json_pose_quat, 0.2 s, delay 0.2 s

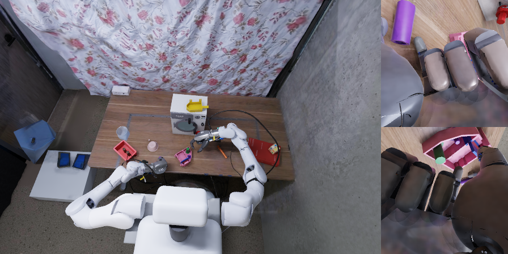R 457 -46 118, -40 14 -91, -62 -77 15, 31, tips -63 -141 232, -63 -182 231, -25 -141 141, -5 -144 132, 11 -151 128. L 389 202 14, 80 13 -59, 16 -99 0, 38, tips -72 140 217, -74 192 221, -35 149 126, -21 153 116, -2 162 108. Camera -126 -21 1383, 52 2 -86, 7 -100 2
{"right": {"position": [0.457, -0.046, 0.118], "rotation": [0.003, 0.915, -0.341, -0.216], "gripper": 0.031, "thumb": [-0.063, -0.141, 0.232], "index": [-0.063, -0.182, 0.231], "middle": [-0.025, -0.141, 0.141], "ring": [-0.005, -0.144, 0.132], "little": [0.011, -0.151, 0.128]}, "left": {"position": [0.389, 0.202, 0.014], "rotation": [0.035, -0.888, -0.073, -0.453], "gripper": 0.038, "thumb": [-0.072, 0.140, 0.217], "index": [-0.074, 0.192, 0.221], "middle": [-0.035, 0.149, 0.126], "ring": [-0.021, 0.153, 0.116], "little": [-0.002, 0.162, 0.108]}}

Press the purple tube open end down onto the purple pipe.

{"right": {"position": [0.456, -0.046, 0.118], "rotation": [0.003, 0.915, -0.342, -0.215], "gripper": 0.034, "index": [-0.063, -0.182, 0.230]}, "left": {"position": [0.389, 0.203, 0.012], "rotation": [0.037, -0.888, -0.075, -0.452], "gripper": 0.009, "thumb": [-0.067, 0.150, 0.214], "index": [-0.069, 0.181, 0.219], "middle": [-0.035, 0.149, 0.125]}}
